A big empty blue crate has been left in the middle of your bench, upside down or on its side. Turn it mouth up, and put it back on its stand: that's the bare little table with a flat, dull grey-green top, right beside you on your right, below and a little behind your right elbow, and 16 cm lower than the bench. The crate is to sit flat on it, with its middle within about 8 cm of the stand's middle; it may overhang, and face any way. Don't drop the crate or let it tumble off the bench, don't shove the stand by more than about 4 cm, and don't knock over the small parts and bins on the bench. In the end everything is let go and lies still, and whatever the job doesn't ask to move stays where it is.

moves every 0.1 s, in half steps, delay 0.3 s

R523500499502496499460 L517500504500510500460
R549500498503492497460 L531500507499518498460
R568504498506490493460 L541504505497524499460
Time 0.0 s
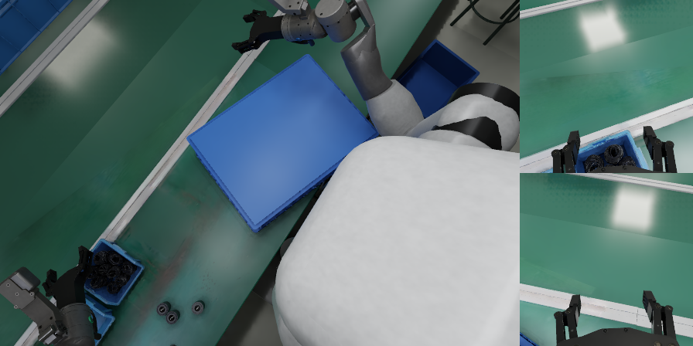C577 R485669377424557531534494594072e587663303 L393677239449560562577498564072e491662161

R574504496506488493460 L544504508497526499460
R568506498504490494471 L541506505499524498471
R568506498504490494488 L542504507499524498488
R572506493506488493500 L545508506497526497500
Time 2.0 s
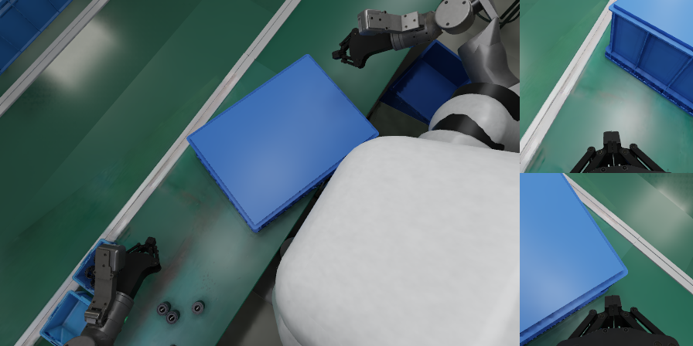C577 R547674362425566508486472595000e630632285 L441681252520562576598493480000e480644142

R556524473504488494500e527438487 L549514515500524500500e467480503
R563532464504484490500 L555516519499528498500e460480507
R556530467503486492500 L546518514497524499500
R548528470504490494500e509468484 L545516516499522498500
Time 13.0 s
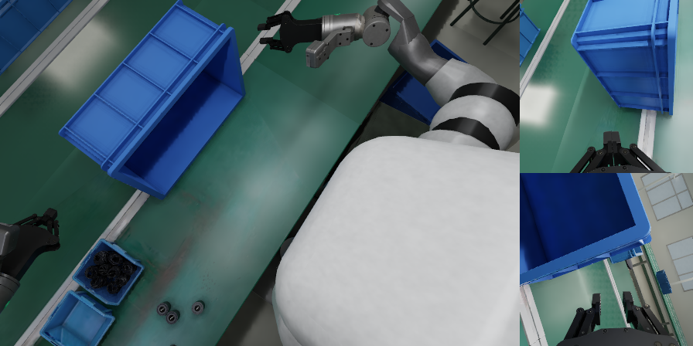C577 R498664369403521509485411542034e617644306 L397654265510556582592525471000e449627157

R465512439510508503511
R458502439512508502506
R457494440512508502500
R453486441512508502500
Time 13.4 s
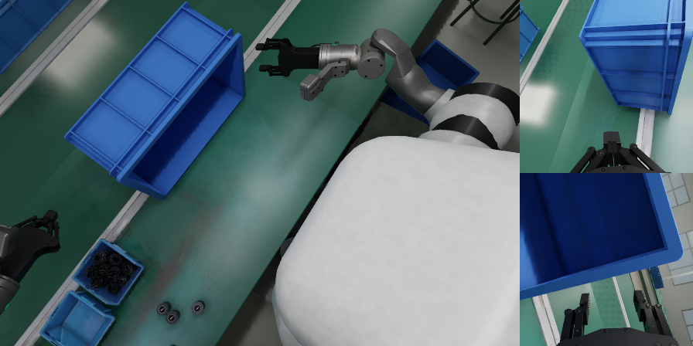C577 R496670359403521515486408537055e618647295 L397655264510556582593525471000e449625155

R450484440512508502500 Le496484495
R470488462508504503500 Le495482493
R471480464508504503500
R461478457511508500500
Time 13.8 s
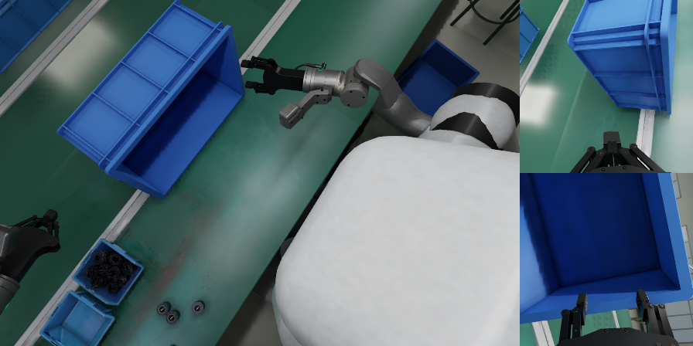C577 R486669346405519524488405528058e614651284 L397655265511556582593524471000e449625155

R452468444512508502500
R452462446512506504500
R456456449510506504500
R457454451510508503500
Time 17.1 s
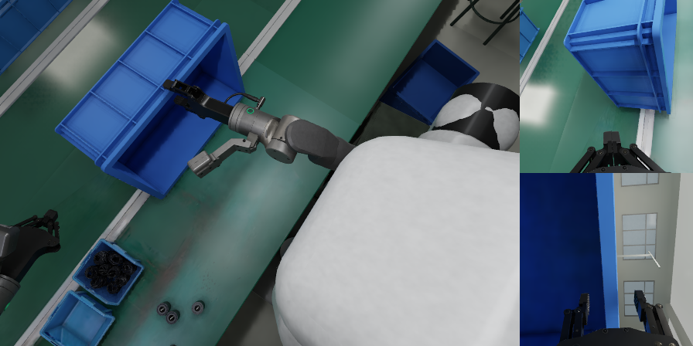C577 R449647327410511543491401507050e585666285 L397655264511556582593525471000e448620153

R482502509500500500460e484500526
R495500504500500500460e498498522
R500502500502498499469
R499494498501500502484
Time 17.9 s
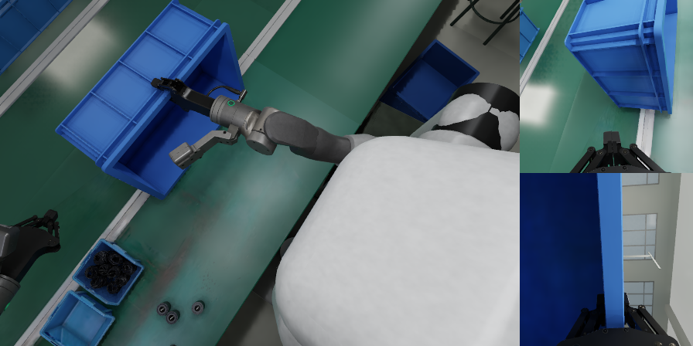C577 R442648330410511543491401506017e578667292 L397655264511556582593525471000e448620153

R507442512
R507442512504500505490
R503464507e496498523
R502480506e500498517
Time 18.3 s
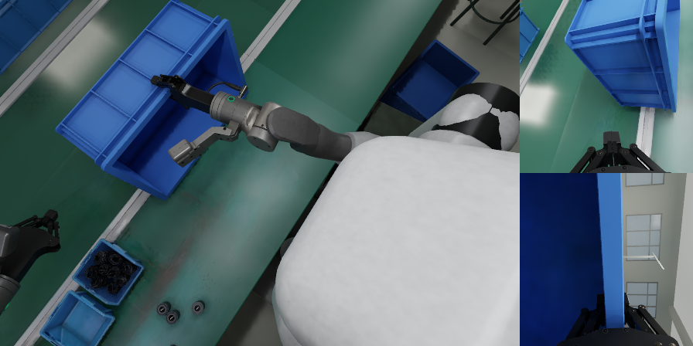C577 R443643331410513542489401508016e577667294 L397655264511556582593525471000e448620153

R501486502
R500488500
R500488500
R500486500
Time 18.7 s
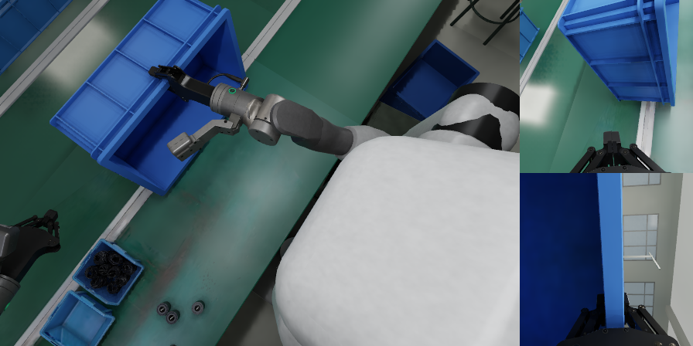C577 R444641332410512542489401507017e576666296 L397655264511556582593525471000e448620153

R501488502
R501494502
hold
hold
hold
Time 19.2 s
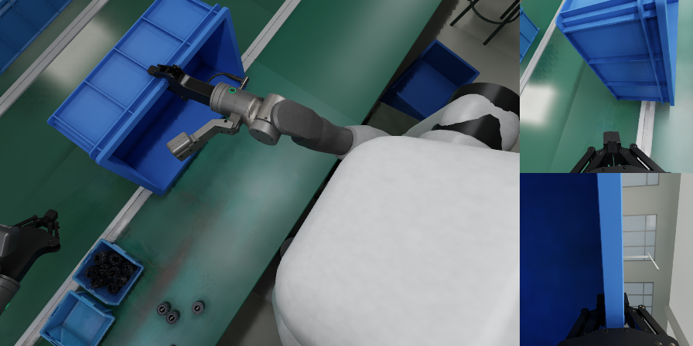C577 R444639332410511542491401506017e578666297 L397655264511556582593525471000e448620153

hold
R523494514503494507490
R545488527505486513490
R561492540508486510490
R566496540507486506490
R567494538507486506490
R543496526504492505490
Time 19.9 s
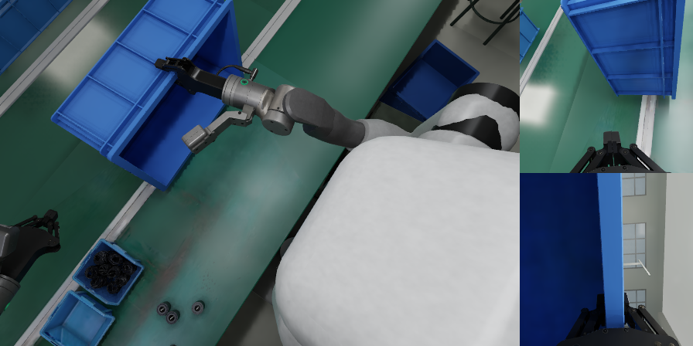C577 R449636335407504536497400503016e585664299 L397655264511556582593525471000e448620153

R543498526503492503490
R555496525501488504490
R567498538503490503490
R543500526503494501490
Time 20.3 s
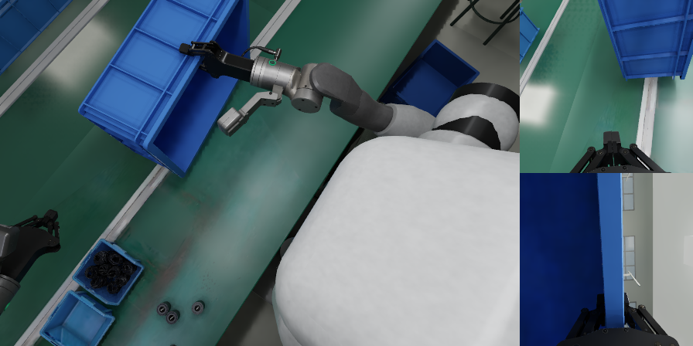C577 R460634341404498527502400499017e599659302 L397655264511556582593525471000e448620153

R544502523502494499490
R558500526500490500490
R569498537500490500490
R546504529
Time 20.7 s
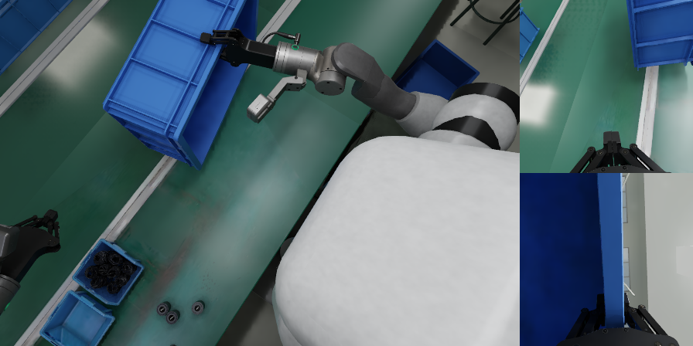C577 R471633346402494519505400497017e609652303 L397655264511556582593525471000e448620153

R546504524499496498490
R559500524497492497490
R571502532496494495490
R546504524
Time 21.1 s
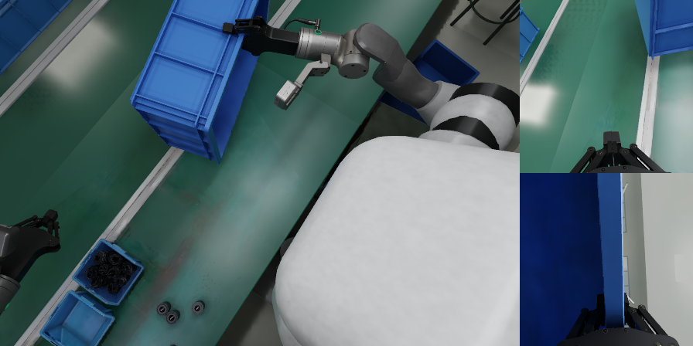C577 R482632350401494512506400497017e617646302 L397655264511556582593525471000e448620153

R547504520496498495490
R562502520494496491490
R573506527495496487490
R548506522495498493490
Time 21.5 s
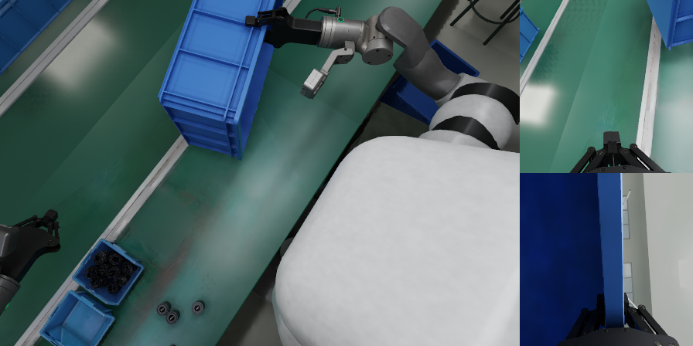C577 R492631354400496508503400499016e622640301 L397655264511556582593525471000e448620153

R548506517494502485490
R563506518491502473490
R555506514495500476490
R554506511494502474490
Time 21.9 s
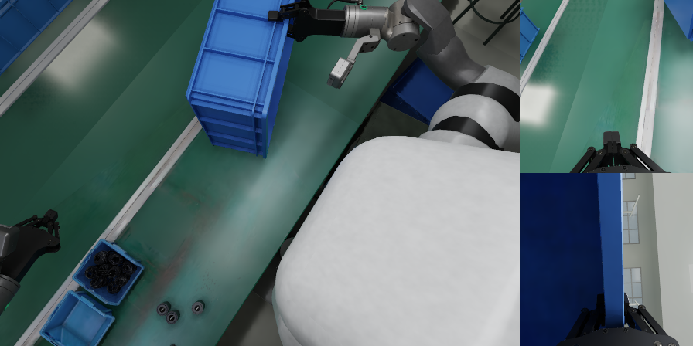C577 R504632357400505506495400502017e628633299 L397655264511556582593525471000e448620153

R563508511489504468490
R567512512491506462490
R564510509491506462490
R564512504491506462490
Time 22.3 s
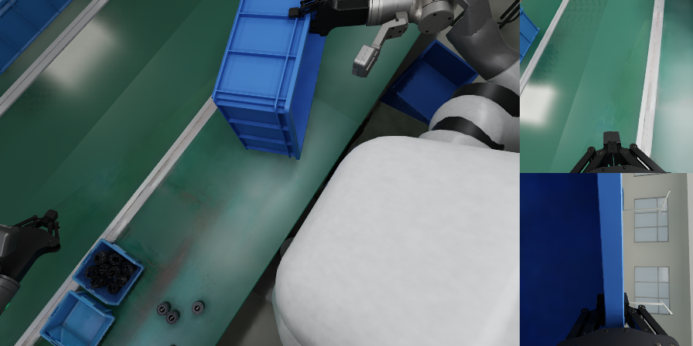C577 R516634359404526506474404507017e634622298 L397655264511556582593525471000e448620153

R566512504491508462490
R572514501488510466490e506484483
R574514496487510468490e502502478
R549504500493508483490
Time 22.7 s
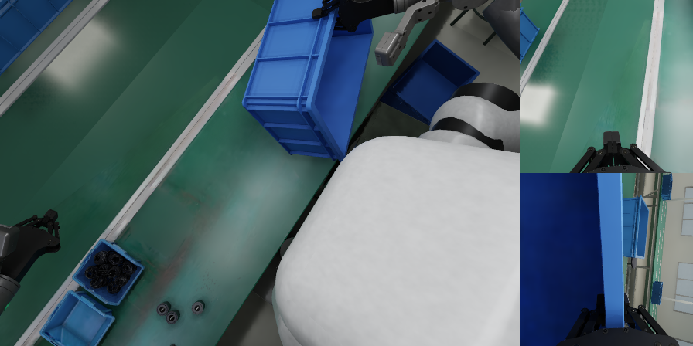C577 R529636360415552508450415515017e638612296 L397655264511556582593525471000e448620153

R547508494495510487490
R561522486491512482490e501504461
R574528485489514478490e503502458
R542510492494508491490
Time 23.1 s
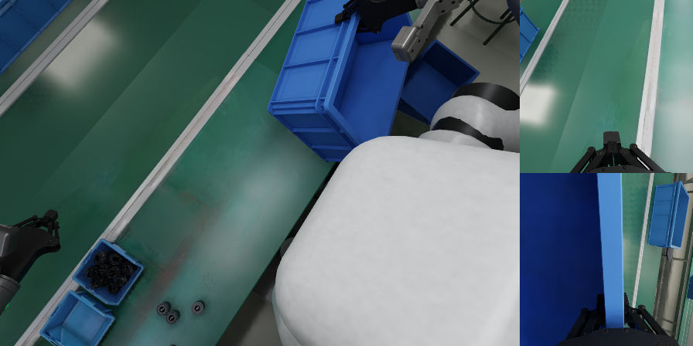C577 R540639358425565509438425522016e639610292 L397655264511556582593525471000e448620153

R540518488493508492490
R555530482491510488490
R568538477490512485490
R544522487494508490490
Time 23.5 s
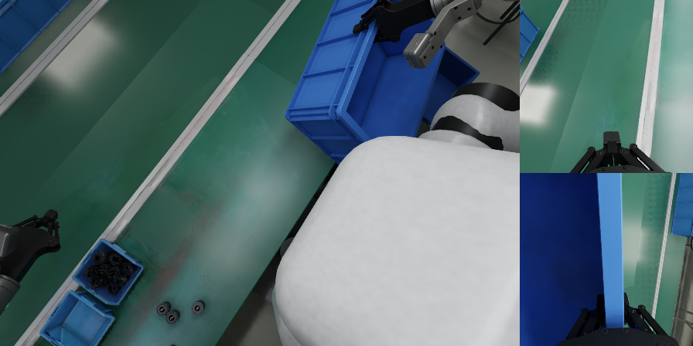C577 R550643356432573510432433530016e639609284 L397655264511556582593525471000e448620153

R543526485494508490490
R554536478493510488490
R565546474490512485490
R540528482493508492490
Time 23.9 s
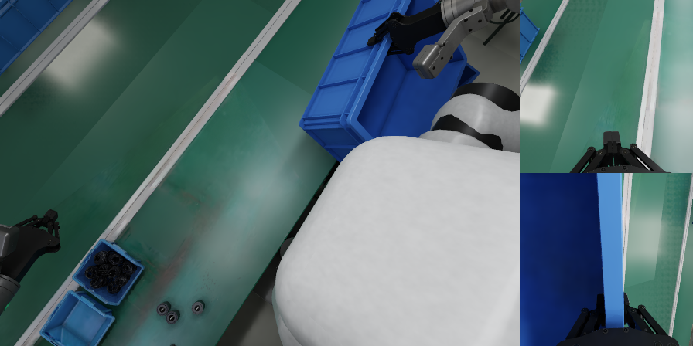C577 R559648352439578511429439536016e639608277 L397655264511556582593525471000e448620153

R540530482493506492490
R549540478492508490490
R561550474490510487490
R540532482493508492490
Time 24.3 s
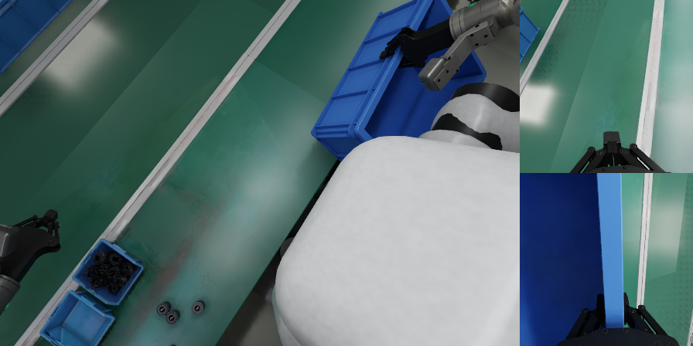C577 R568655348445583511428446543017e638607269 L397655264511556582593525471000e448620153

R540534482493506492490
R548546479493504488490e496488480
R557556475490506485490e496488478
R538534481493504492490
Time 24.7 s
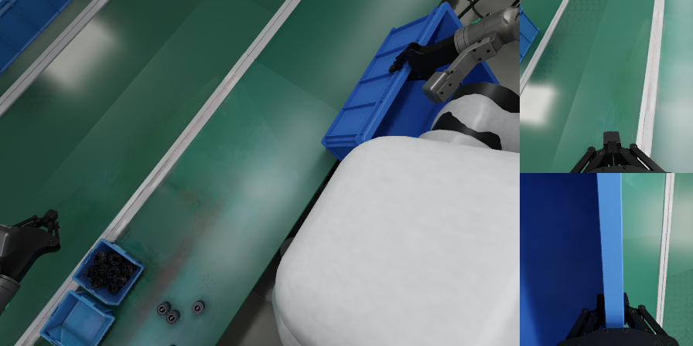C577 R576662345450586511426452547017e636607264 L397655264511556582593525471000e448620153

R536538483492502490490
R542552481490502487490
R549562476490502485490
R532540483493502492490
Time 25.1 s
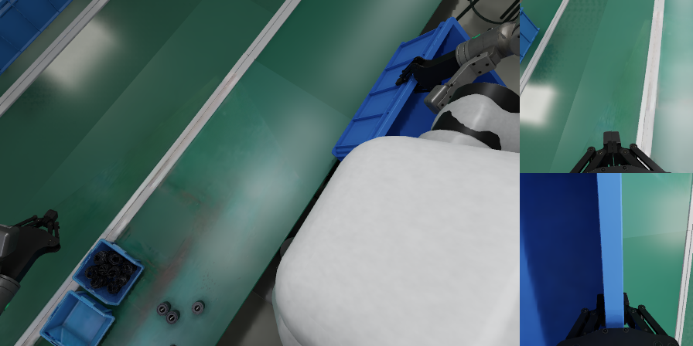C577 R584671341458590508424459550017e635607261 L397655264511556582593525471000e448620153

R530542484493500492490e501494502
R536556483491498488490e502498506
R546566475488500486490
R530542484492500490490
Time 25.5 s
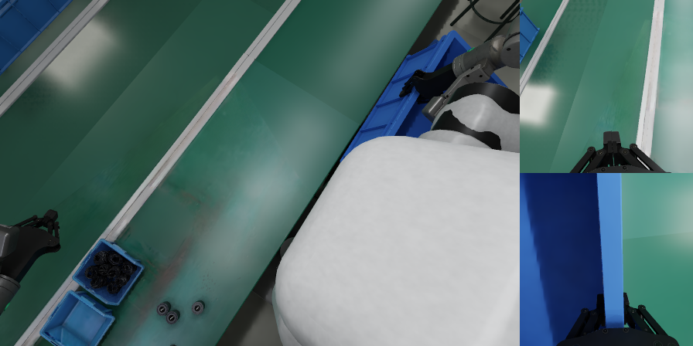C577 R590681339464593505421466552017e634609260 L397655264511556582593525471000e448620153

R526544485492500490490
R534560482491500488490
R539568478490500487490e501510514
R524544484493500492490e505496513
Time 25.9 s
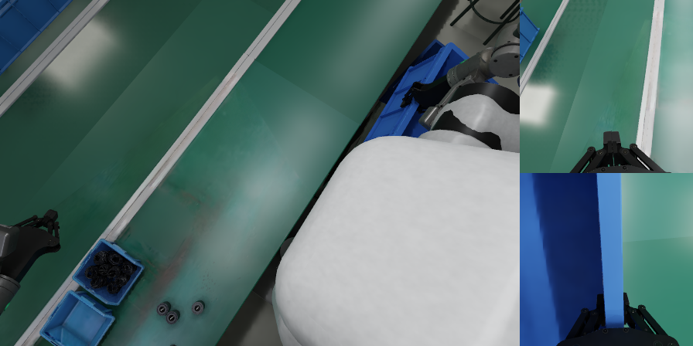C577 R595691336471596500418475552017e635611262 L397655264511556582593525471000e448620153

R526546483490498491490
R534562482490498487490
R536570481490498485490
R520544486491500493490
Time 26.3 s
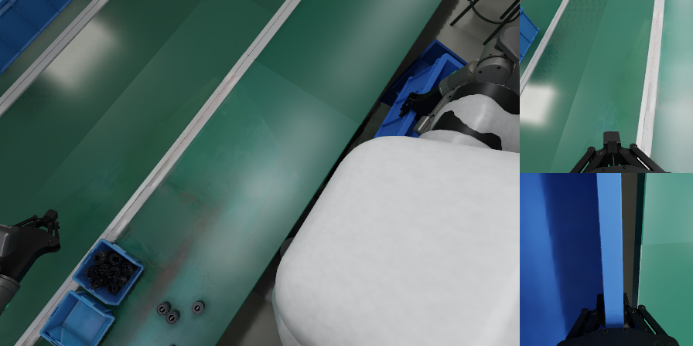C577 R599702334477597496416482552017e634614264 L397655264511556582593525471000e448620153

R520546486491500493490e504506522
R526556485491498488490e504508526
R529556482490498487490
R522546485492498490490
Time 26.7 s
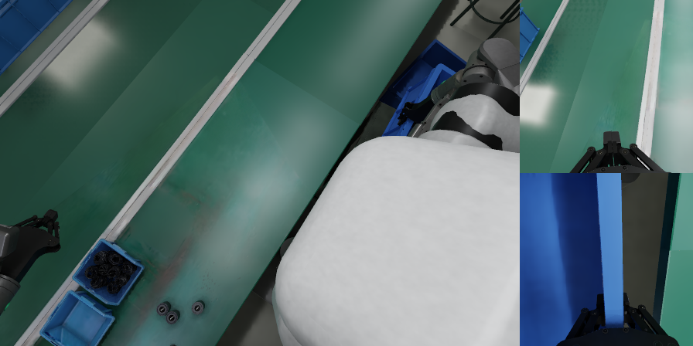C577 R602713332482598492415488551017e634619267 L397655264511556582593525471000e448620153

R517530489493500494490
R517524489493500494490
R519524488495500493490e505496517
R520524490495500493490e507492519
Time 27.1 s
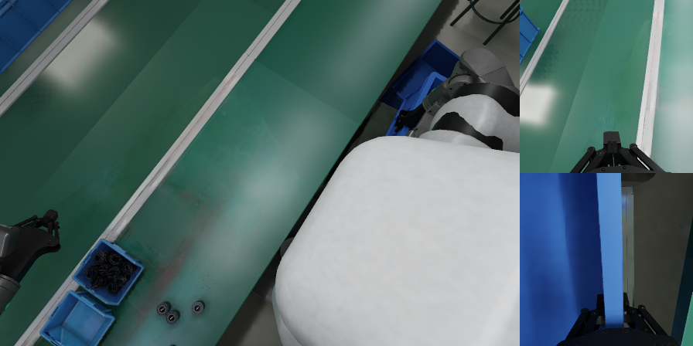C577 R605721331487599489413494550017e634621271 L397655264511556582593525471000e448620153

R523520487493498492490
R523516487494500491490
R518514491495500493490
R517514489496500495490
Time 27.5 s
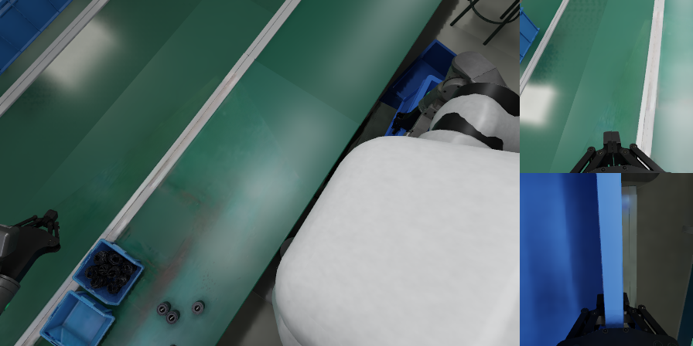C577 R605726330489599487413497549017e634622274 L397655264511556582593525471000e448620153

R520516490495500493490
R519512488495500493490
R518506491496500495490
R518504491e505490507
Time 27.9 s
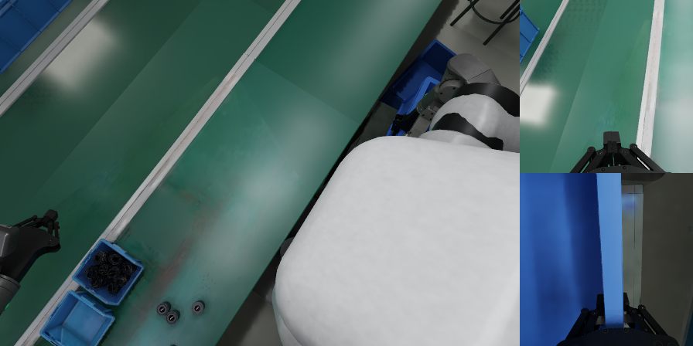C577 R605728330490599486413498549017e634623275 L397655264511556582593525471000e448620153

R518502491e505490507
R519502488496500495490
R519502488496502495490
R512502493
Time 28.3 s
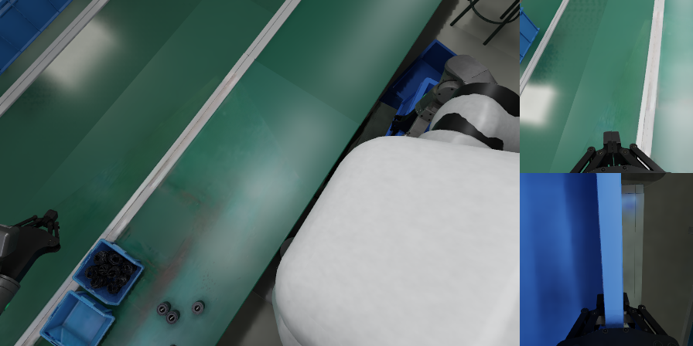C577 R605729330490599486413498548017e634623276 L397655264511556582593525471000e448620153

R507500495
R506500498
hold
hold
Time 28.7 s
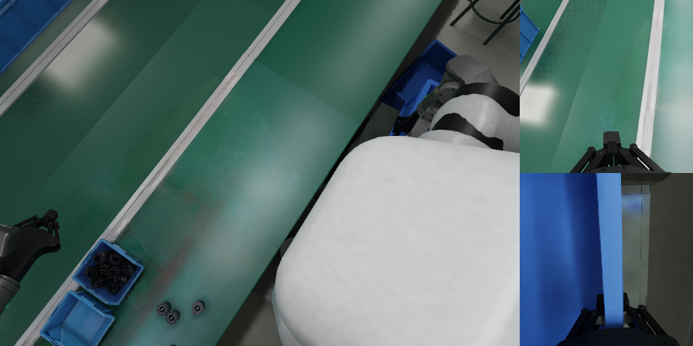C577 R607729329492599485413500549017e634622276 L397655264511556582593525471000e448620153

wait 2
R500506500
R500510500
R498508501
R498508501
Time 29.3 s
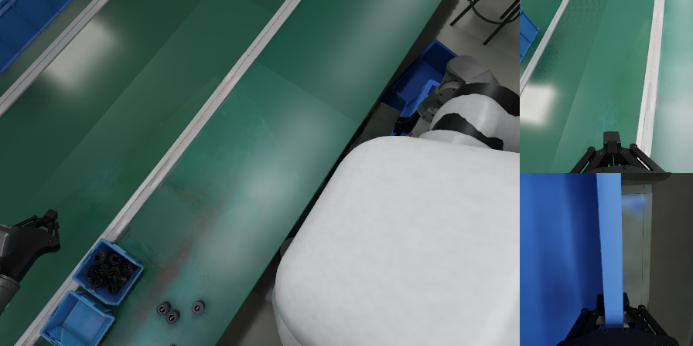C577 R608729329492599485413501549017e635622276 L397655264511556582593525471000e448620153

R499512503
R498510501
R498508501
R498510501
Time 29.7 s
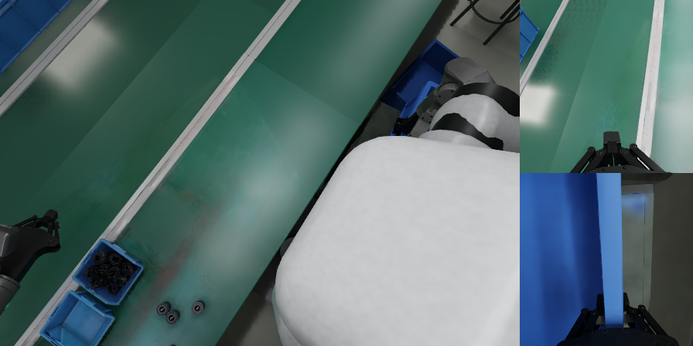C577 R608731329492599485413501549017e634623276 L397655264511556582593525471000e448620153

R498508501
R498506501
R499506503
R499506503
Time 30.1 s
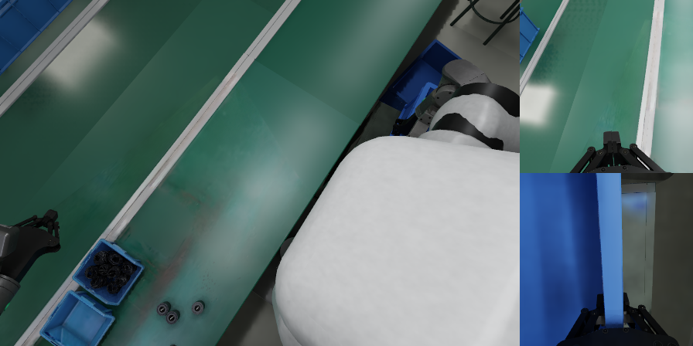C577 R608733329492598485413501549017e634624276 L397655264511556582593525471000e448620153

R498506501
R498506501
R498506501
R498506501
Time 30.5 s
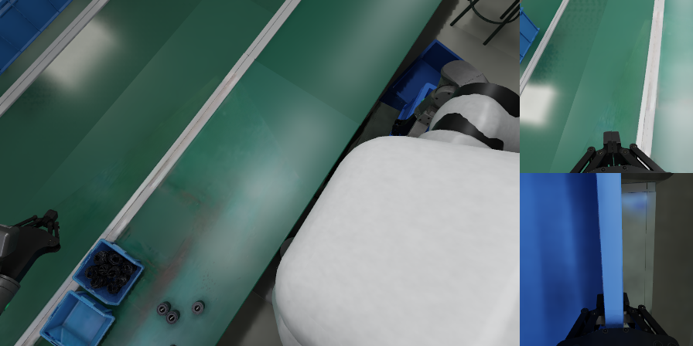C577 R608734329492599485413501549017e634625277 L397655264511556582593525471000e448620153

R501506502
R498508501
R498508501
R500500500
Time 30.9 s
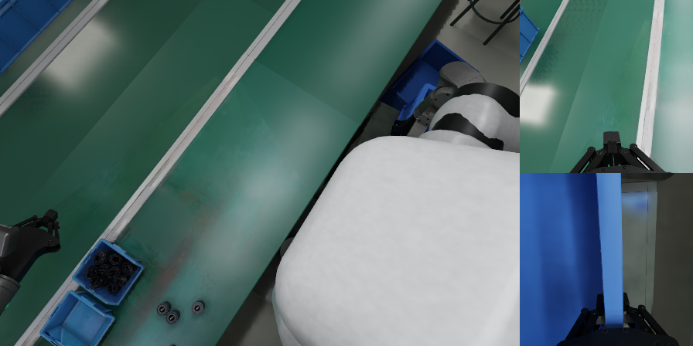C577 R608735329492599485413501549017e633625277 L397655264511556582593525471000e448620153

hold
hold
hold
R500500500500500500520
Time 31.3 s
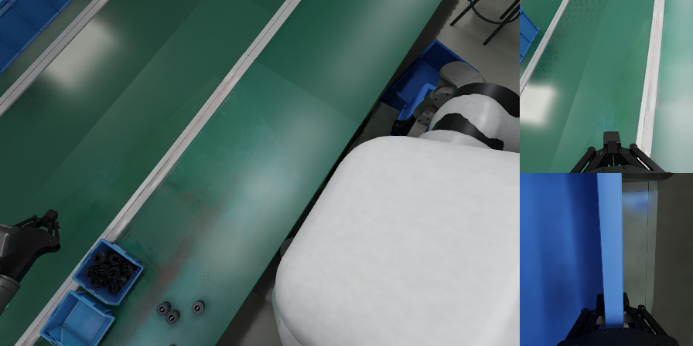C577 R608735329492599485413501549017e633625277 L397655264511556582593525471000e448620153

R500500500500500500520
R498500501500500500517
hold
hold
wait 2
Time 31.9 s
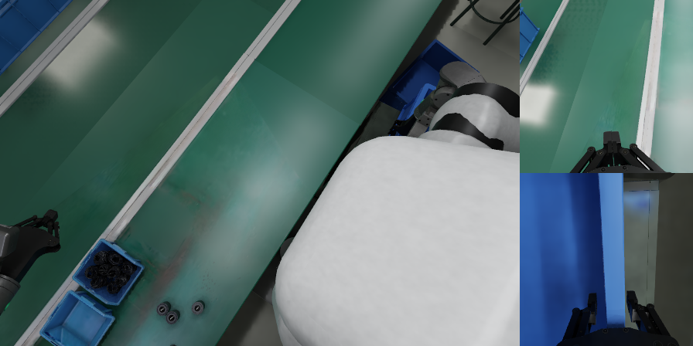C577 R609735329493599485413501549036e633625277 L397655264511556582593525471000e448620153

R498500501500500500508
R498500501500500500508
R497500499500500500505
R499500498
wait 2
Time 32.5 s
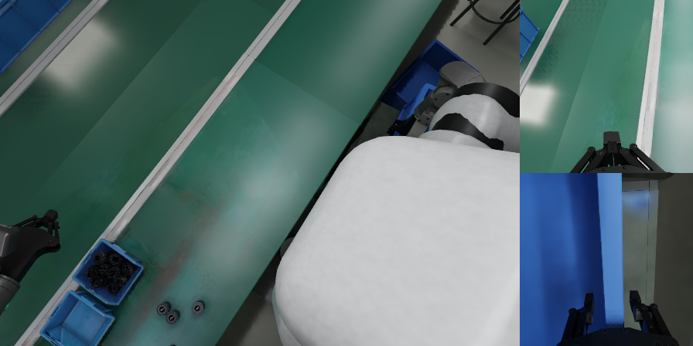C577 R608735329493599485413501549043e633625277 L397655264511556582593525471000e448620153

R503482503
R504462505
R509432512
R510412515
R514408518
R513412516
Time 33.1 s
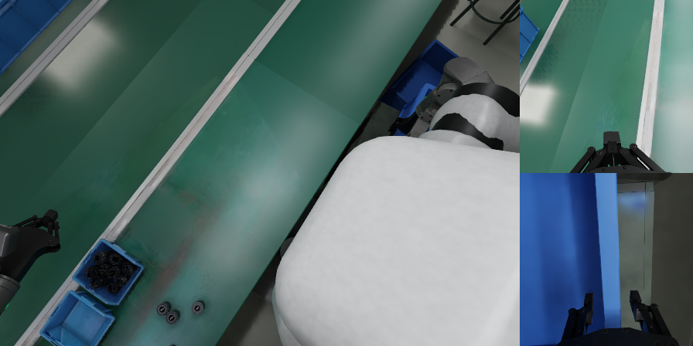C577 R608727330492598484413501550043e635621276 L397655264511556582593525471000e448620153

R511450511
R509484505
R502498499
hold
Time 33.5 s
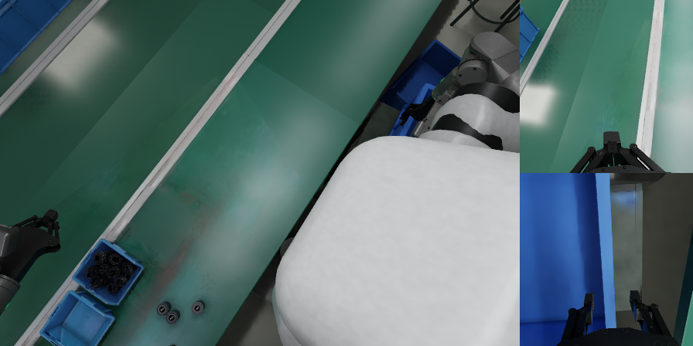C577 R610712333492599485413501549043e638613276 L397655264511556582593525471000e448620153

hold
hold
hold
hold
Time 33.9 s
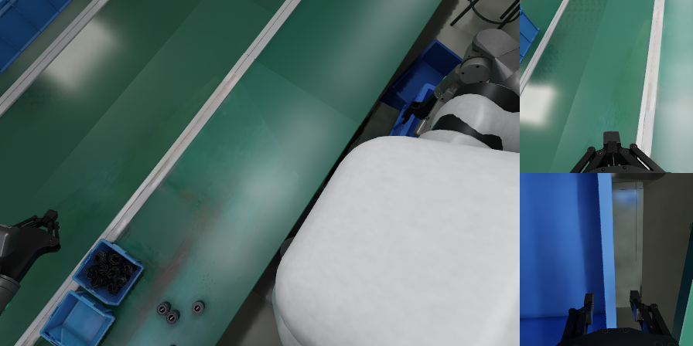C577 R610712333492599485413501549043e638612276 L397655264511556582593525471000e448620153

hold
hold
hold
hold
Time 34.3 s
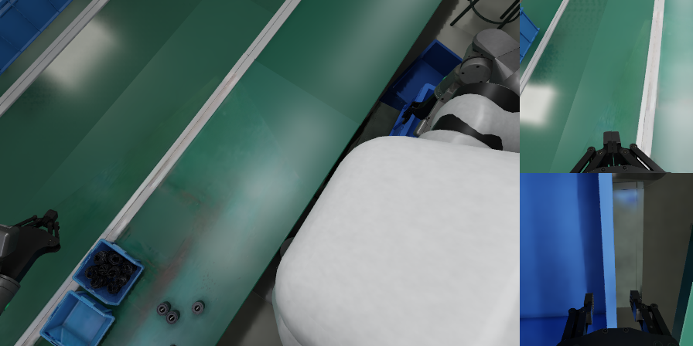C577 R610712333493599485413501549043e638612276 L397655264511556582593525471000e448620153

hold
hold
hold
hold
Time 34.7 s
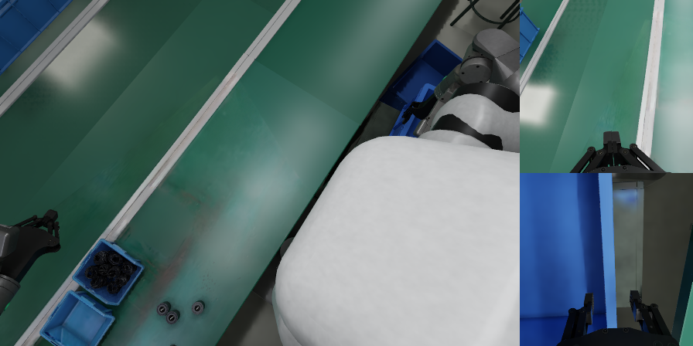C577 R610712333493599485413501549043e638612276 L397655264511556582593525471000e448620153

done
